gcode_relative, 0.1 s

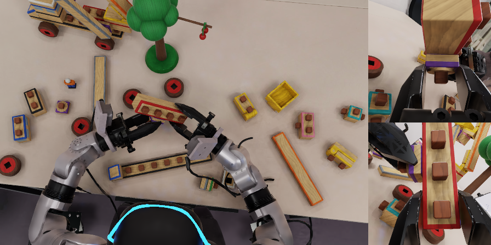R 318 11 117, 52 85 7, 65 -44 62, 31. L 298 59 124, 49 -87 5, -76 -40 52, 31. Camera 75 -31 917, 27 2 -96, 9 -100 0

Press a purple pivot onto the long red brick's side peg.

T1 G91 G1 X5.2 Y-2.7 Z5.8 A0.6 B-0.8 C-1.1 S0.0
T2 G91 G1 X-1.6 Y1.9 Z-6.5 A0.6 B1.2 C0.1 S0.0
